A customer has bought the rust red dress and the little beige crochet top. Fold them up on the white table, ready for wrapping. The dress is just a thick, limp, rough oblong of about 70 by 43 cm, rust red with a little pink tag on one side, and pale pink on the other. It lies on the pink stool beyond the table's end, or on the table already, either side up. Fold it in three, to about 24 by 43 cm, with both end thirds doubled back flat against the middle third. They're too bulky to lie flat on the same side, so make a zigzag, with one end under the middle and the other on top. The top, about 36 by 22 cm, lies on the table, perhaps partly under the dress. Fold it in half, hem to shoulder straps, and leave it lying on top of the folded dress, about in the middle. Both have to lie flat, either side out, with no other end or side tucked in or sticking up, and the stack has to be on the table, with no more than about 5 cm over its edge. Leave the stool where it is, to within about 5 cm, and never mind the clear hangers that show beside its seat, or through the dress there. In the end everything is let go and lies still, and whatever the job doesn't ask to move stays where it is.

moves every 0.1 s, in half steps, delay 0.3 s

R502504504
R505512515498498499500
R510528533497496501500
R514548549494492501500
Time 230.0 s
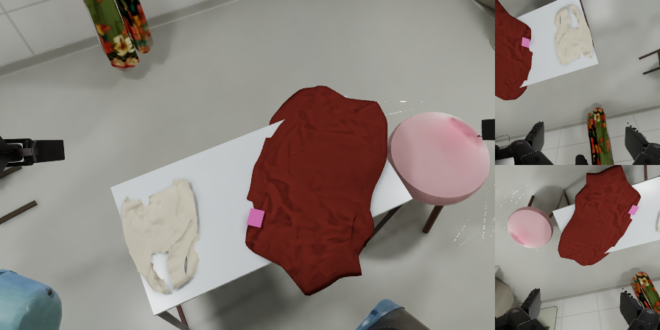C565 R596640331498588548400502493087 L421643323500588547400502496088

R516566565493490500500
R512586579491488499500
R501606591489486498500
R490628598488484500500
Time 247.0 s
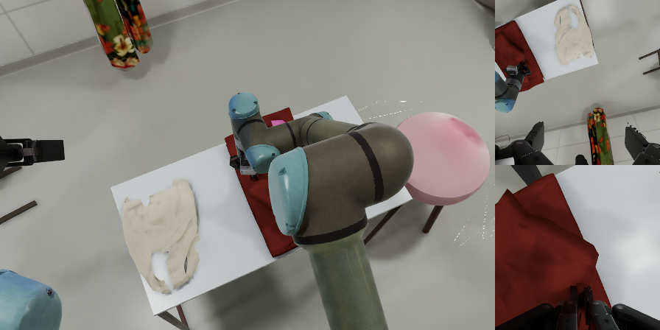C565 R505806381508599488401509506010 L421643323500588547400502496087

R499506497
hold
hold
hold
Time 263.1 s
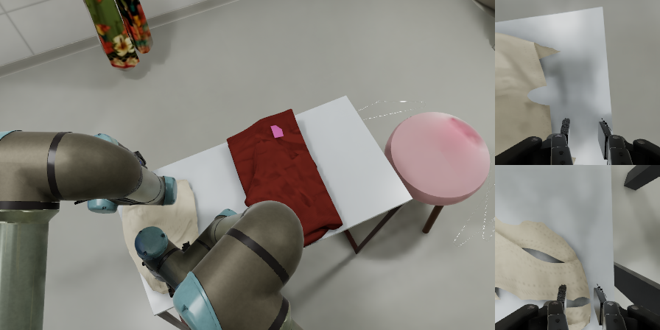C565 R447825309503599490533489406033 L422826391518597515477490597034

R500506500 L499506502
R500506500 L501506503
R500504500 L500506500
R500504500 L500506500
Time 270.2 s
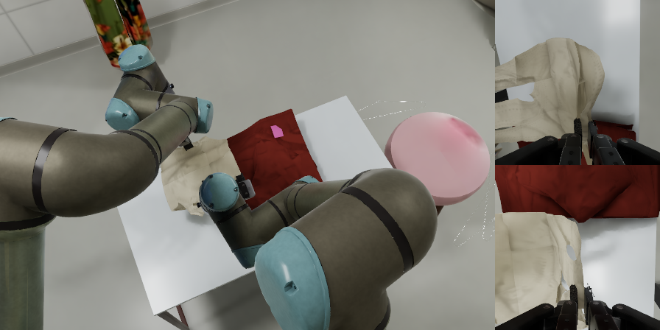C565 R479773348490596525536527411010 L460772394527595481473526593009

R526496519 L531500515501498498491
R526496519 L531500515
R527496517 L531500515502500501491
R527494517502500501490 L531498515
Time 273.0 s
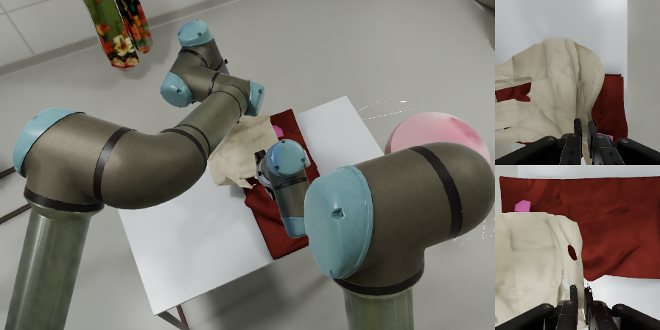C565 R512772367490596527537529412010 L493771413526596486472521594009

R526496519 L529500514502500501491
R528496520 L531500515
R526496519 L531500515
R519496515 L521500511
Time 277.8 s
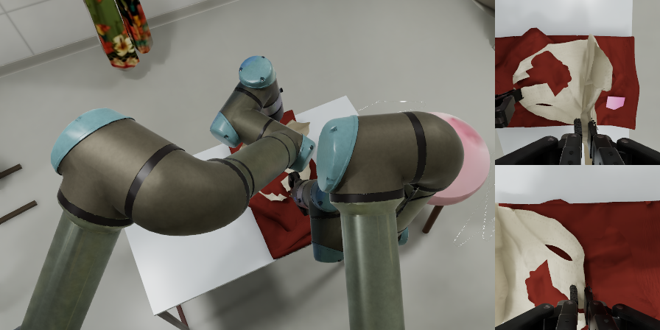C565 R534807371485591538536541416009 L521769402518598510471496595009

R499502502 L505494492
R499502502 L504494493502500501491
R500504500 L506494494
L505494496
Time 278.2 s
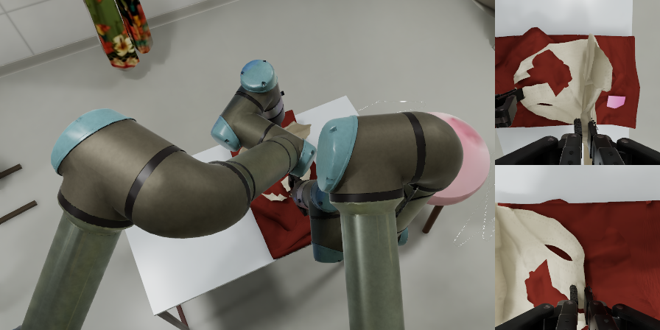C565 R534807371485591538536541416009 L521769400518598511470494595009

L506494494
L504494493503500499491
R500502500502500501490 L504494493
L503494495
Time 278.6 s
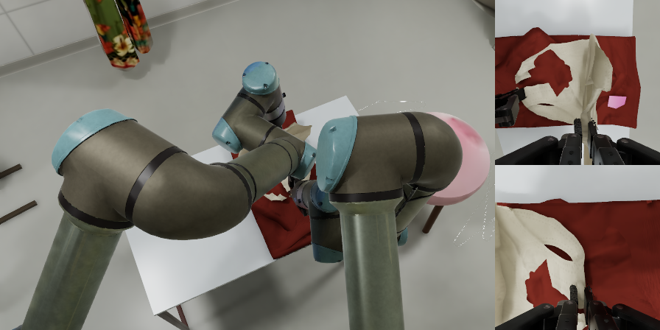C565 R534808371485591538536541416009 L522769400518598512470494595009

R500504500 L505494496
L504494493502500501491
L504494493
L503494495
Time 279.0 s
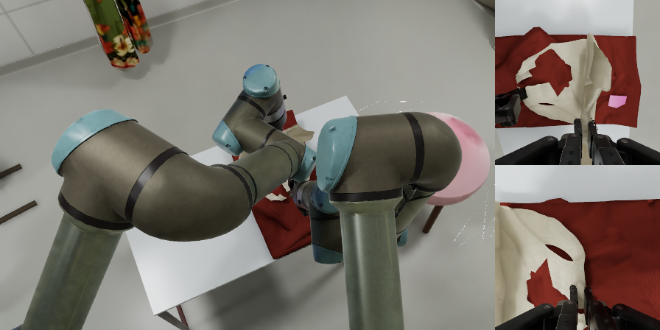C565 R534808371484591539536542416009 L522769399518598513470493595009

L503494499
L503496499
L503496499
L503496499
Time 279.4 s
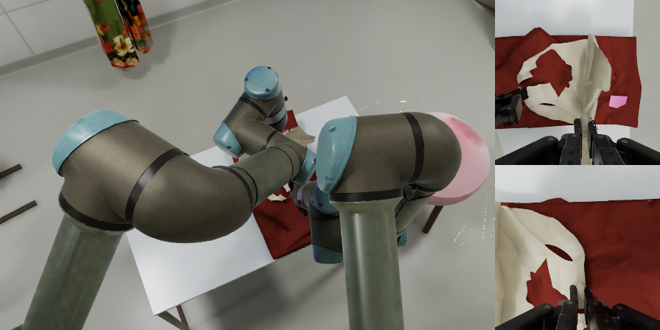C565 R534808371484591539536542416009 L522769398517598514470492595009

hold
hold
hold
hold
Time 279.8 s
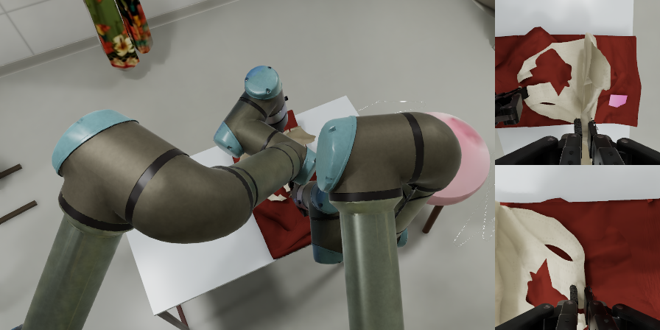C565 R534808371484591539536542416009 L523768398517598514470492595009

R502500501500500500520
R500500500500500500521
R500500500500500500521
R498500499500500500512
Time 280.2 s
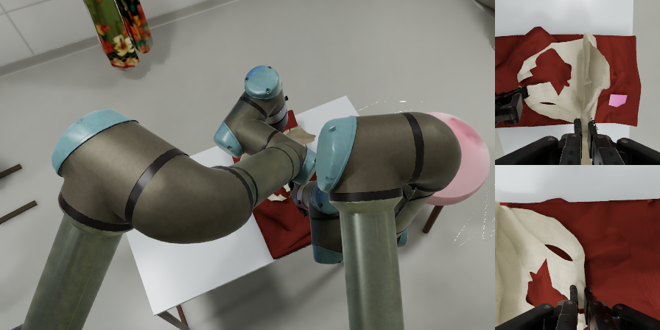C565 R534808371484591539536542416009 L523768398517598514470492595009

hold
hold
hold
hold
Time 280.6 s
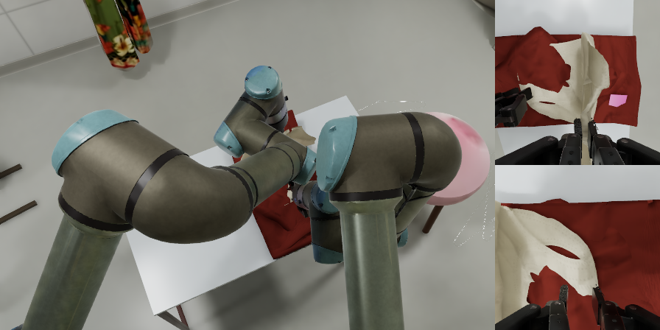C565 R534808371484591539536542416030 L523768398517598514470492595009

hold
hold
hold
R503490495 L503502495504500500491
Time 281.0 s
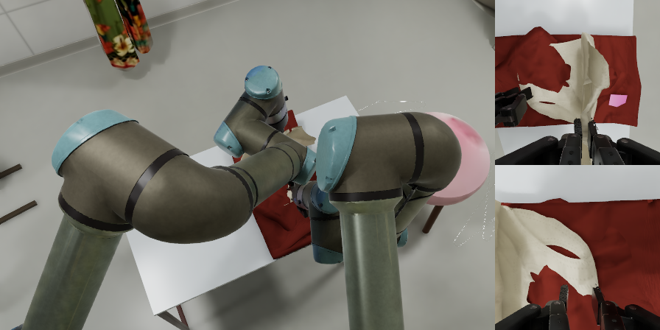C565 R534808371484591539536542416030 L523768398517598514470492595009

R506480490 L505504489508500503491
R509470489 L507506485510500504491
R510466492 L506504487510502504491
R510466492 L506504487511502502491
R509468489 L506504487511500502491
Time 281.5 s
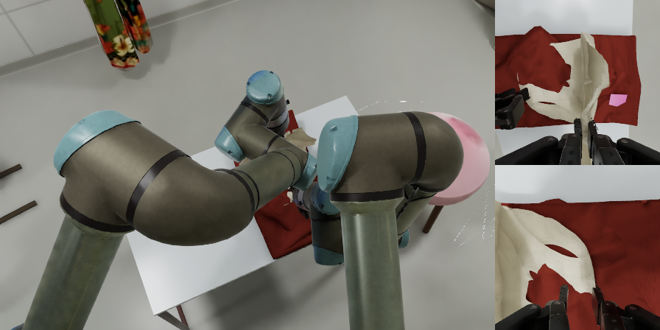C565 R535807369484591538536541416030 L523769396516597516471489595009

R509468489 L506506487511500502491
R508470491 L506504487508500503491
R517474496 L506506487508500503491
R523480501 L507506485508500503491
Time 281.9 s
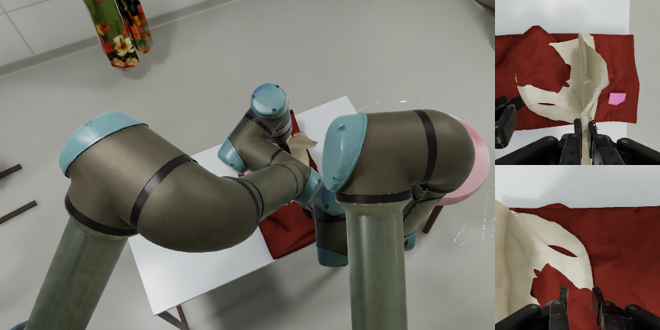C565 R536801367484591538536542416030 L524770394515596522471483594009

R529482502 L508510484511500502491
R528480504 L508510484510500504491
R529480502 L508510484510500504491
R529480502 L508512484510500504491
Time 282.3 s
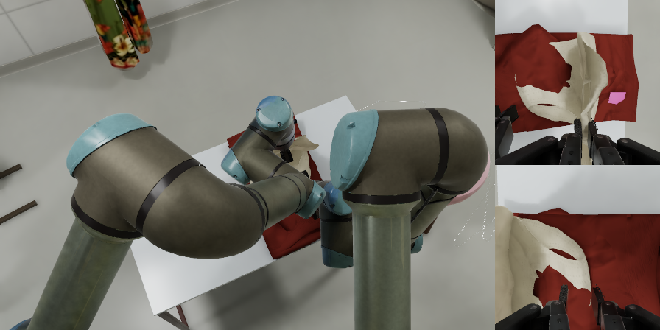C565 R539797366484591539536542416030 L526771391513595527472477593009

R529482502 L506512483511500502491
R525482502 L505512484508500503491
R527484503 L504516483508500503491
R527484503 L505520484508500503491
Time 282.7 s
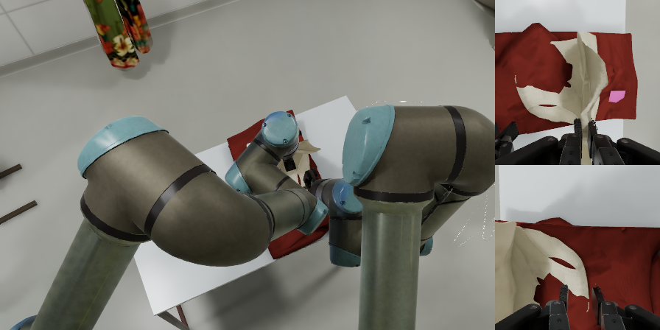C565 R545794366484591539536542416030 L528772388512593534472470591009

R530484505 L506522483510500504491
R530482505 L506522483508500503491
R531482503 L506522483508500503491
R531482503 L505522482508500503491
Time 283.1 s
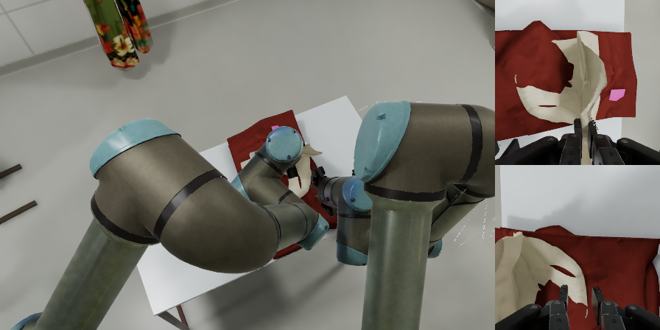C565 R550791366484591539536542416030 L529775385510592539473465590009

R529484502 L505520482508500505491
R530484505 L505520482508500505491
R519488503 L503516488505500503491
R521488504 L502518489506500502491
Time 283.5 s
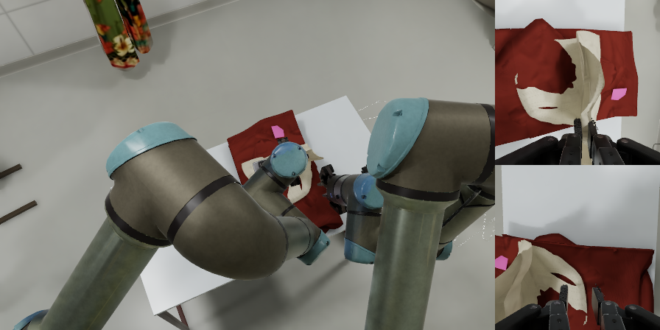C565 R555789367484591539536542416030 L530777382509590543473460588009

R524488503 L503522488506500502491
R531484503 L505528484508500503491
R531482503 L505528484508500503491
R531482503 L504528486508500503491
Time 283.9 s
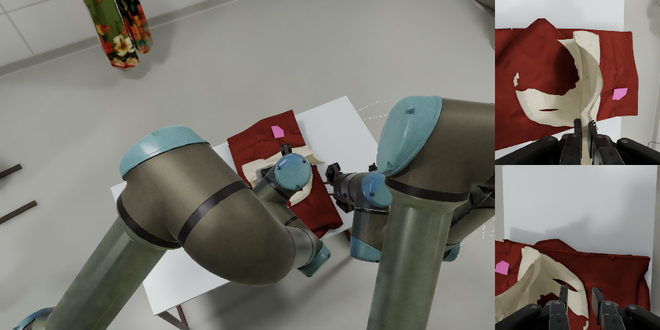C565 R559787367484591538536542416030 L531780380508588547474456586009

R531482503 L504528483508500503491
R529484502 L504526483508498503491
R530484505 L504526483508498503491
R521488504 L502520489505500503491
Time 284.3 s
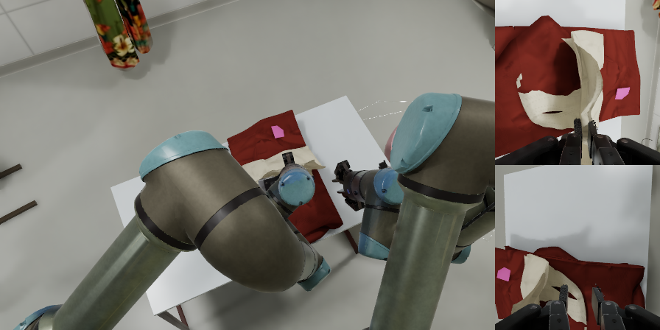C565 R564785367484591539536542416030 L532784377507586551475452584009

R521488504 L502520494505500503491
R522486502 L500520496507500504491
R531484503 L502524494510500504491
R529484502 L502524494510500504491
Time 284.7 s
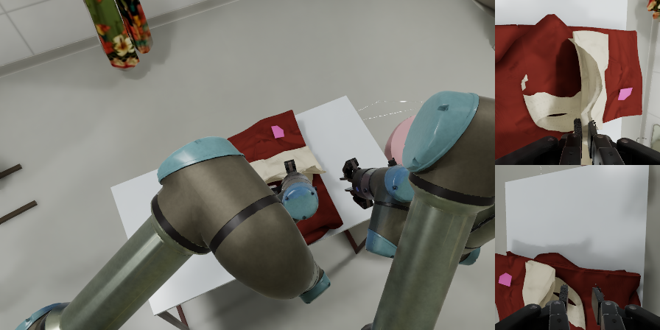C565 R569783368484591539536542416030 L533787374505583555475448582009

R531484503 L501524491508500503491
R528484504 L500524493508500503491
R527486503 L502520494508500503491
R522488502 L500520496508500503491
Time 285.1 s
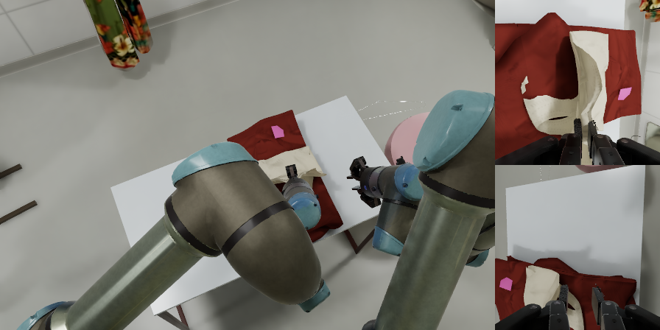C565 R574780368484591538536542416030 L534791373503580559476443579009

R521488501 L500516496
R515490502 L499514497
R509492501 L500514496503500502491
R503496502 L500518496508500503491
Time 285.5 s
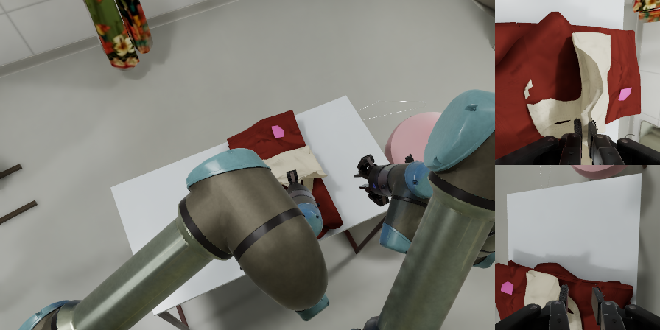C565 R578778368484591538536542416030 L534794372502578563477439576009

R502496501 L500520496508500503491
L499518497506500502491
L499516497505500503491
L499514497
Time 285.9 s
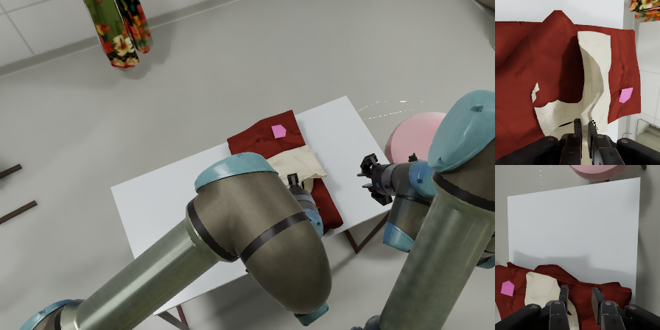C565 R580777368484591539536542416030 L534796372502576566478436574009

L499514497503500502491
L498512499503500502491
L498512499
L498510499503500502491
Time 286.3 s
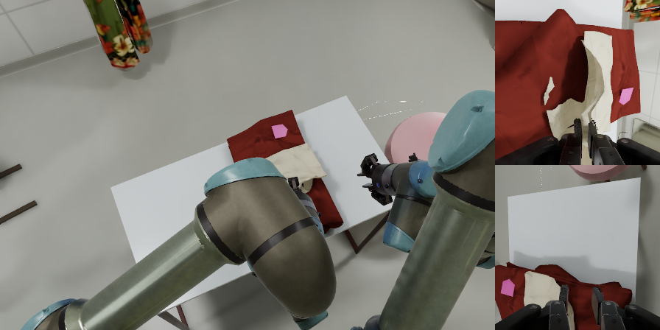C565 R580777368484591539536542416030 L535798371501574568479434572009

L499510497
L499510497504500500491
L498510499
L498510499
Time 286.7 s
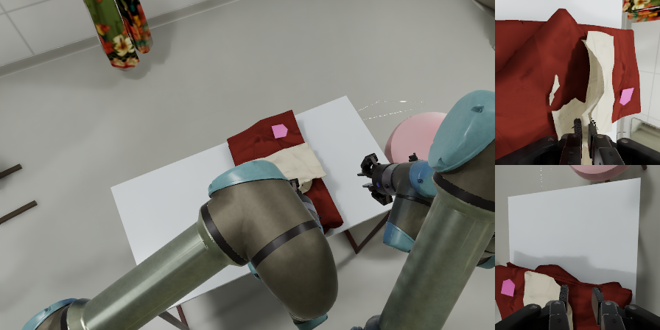C565 R580777368484591539536542416030 L535799371501572569479432571009

L498510499502500501491
L498510499
L498510499503500502491
L498508499
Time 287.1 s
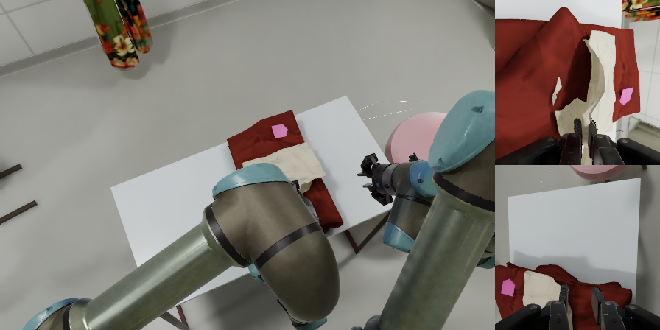C565 R580777368484591539536542416030 L535800370501571570479431570009

L498508499
L498508499502500501491
L498510499
L498508499
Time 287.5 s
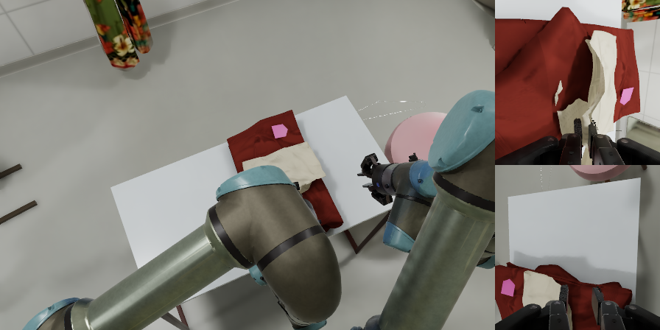C565 R580777368484591539536542416030 L535801370500570571480430569009

L498506499
L498504499
L498504499
hold
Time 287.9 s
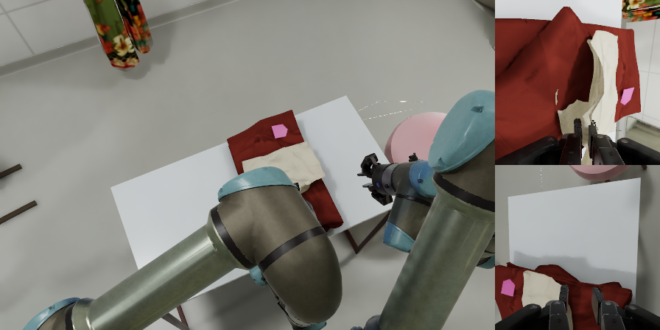C565 R580777368484591539536542416030 L535802370500570572480430568009

hold
hold
hold
L500500500502500501515
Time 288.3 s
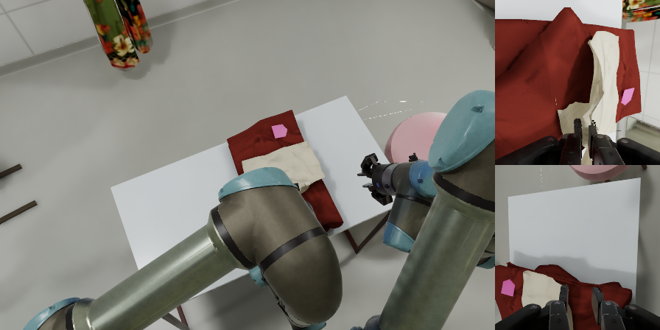C565 R580777368484591539536542416030 L535802370500570572480430568009

L500500500502500501515
L500500500500500500515
L500500500500500500506
hold
hold
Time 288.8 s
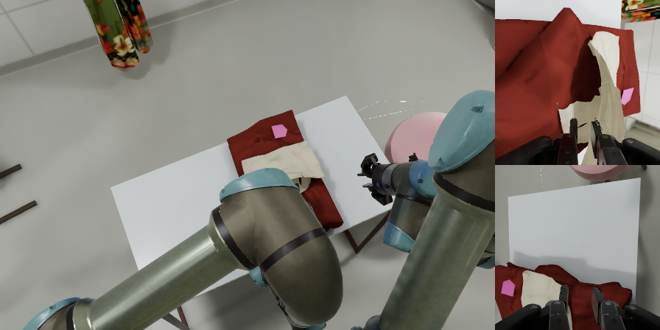C565 R580777368484591539536542416030 L535803370500569572480429568024

hold
hold
hold
hold
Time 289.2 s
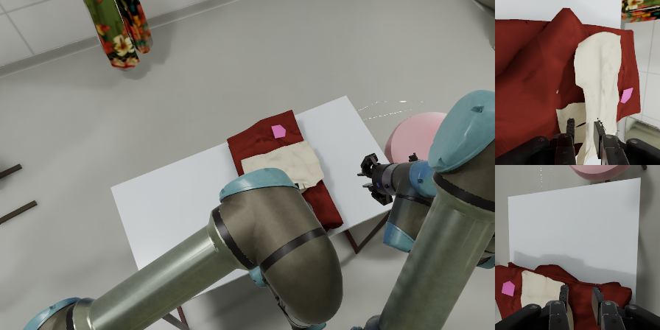C565 R580777368484591539536542416030 L535802370499569572480429568024

hold
L512472467
L522444436
L495418430489500495500
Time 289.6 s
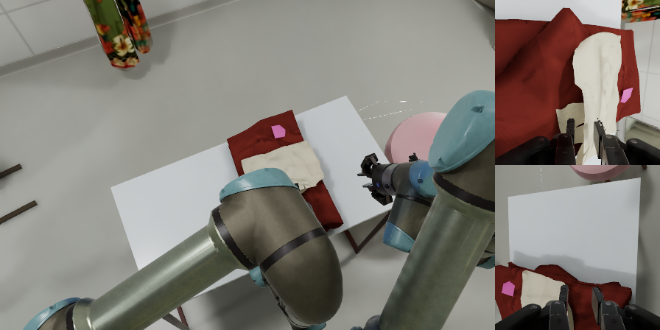C565 R580777368484591539536542416030 L535802370499569572480429568024

L457416451479498492500
L423414468470498491500
L417414471470498491500
L414412471470500491500
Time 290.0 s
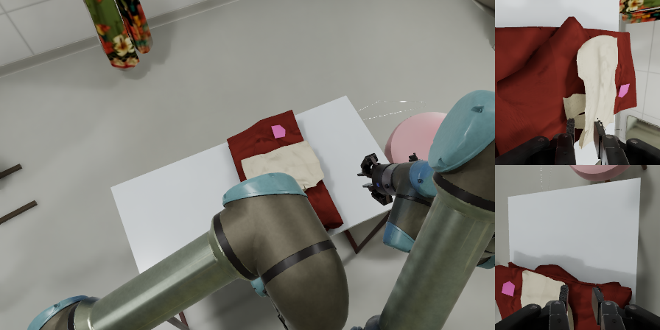C565 R580777368484591539536542416030 L534791359501573568479434572024

L415412469470500491500
L417412471470500491500
L414412471470500491500
L414412471470498491500
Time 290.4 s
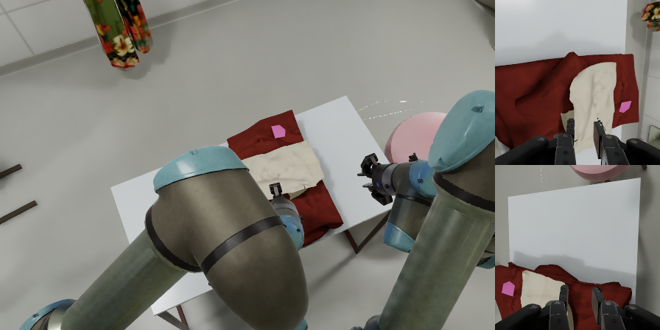C565 R580777368484591539536542416030 L520777354504584555475448582024

L414412471470498491500
L415412469470498491500
L415412469471500489500
L415412469471500489500
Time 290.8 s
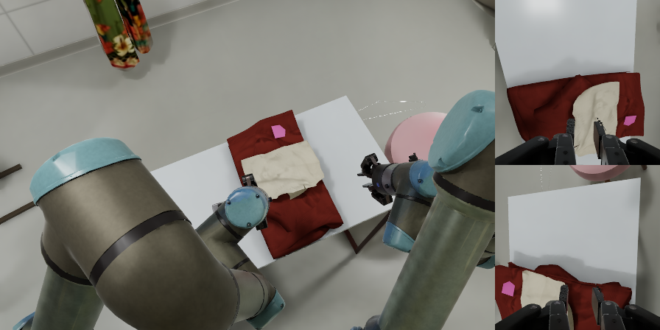C565 R580777368484591539536542416030 L505762349509592538473466590024

L414412471470500491500
L445442482482500495500
L478474493494500498500
hold
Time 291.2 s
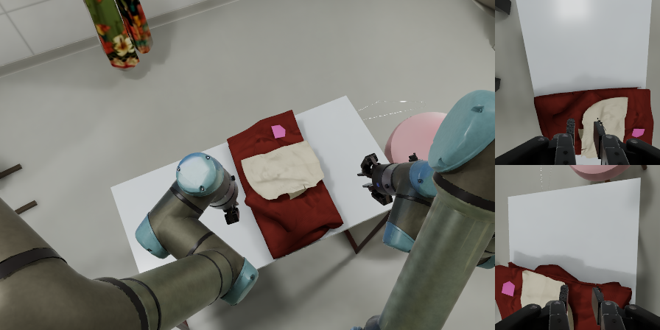C565 R580777368484591539536542416030 L489746343515597520471485594024

hold
hold
hold
hold
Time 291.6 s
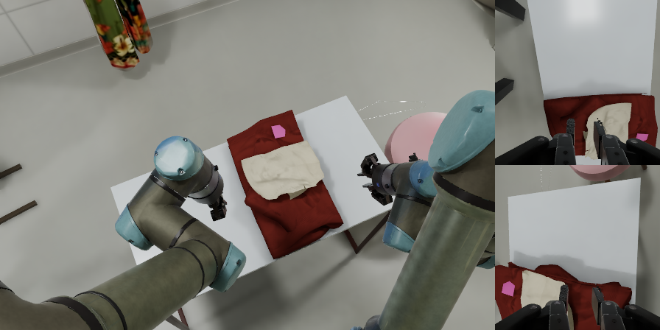C565 R580777368484591539536542416030 L485740342516598515471490595024

hold
hold
hold
hold
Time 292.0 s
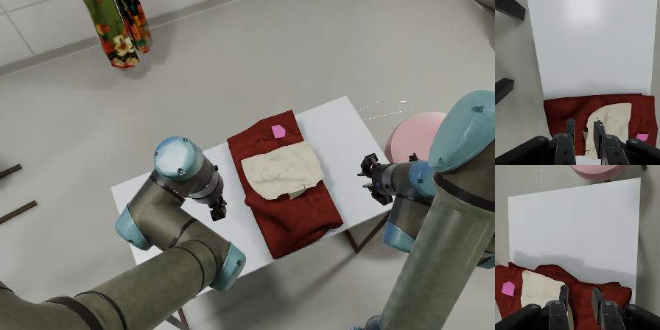C565 R580777368484591539536542416030 L485741341516598515471490595024

hold
hold
hold
hold
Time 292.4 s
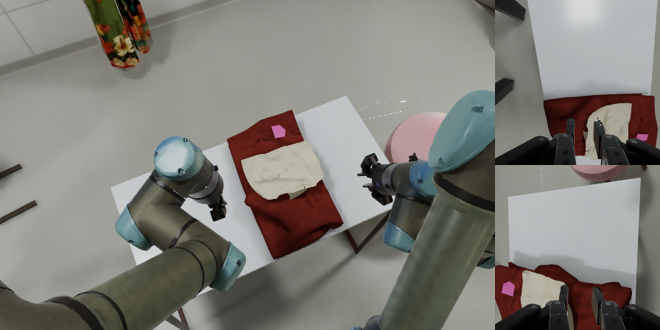C565 R580777368484591539536542416030 L485741341516598515471490595024

hold
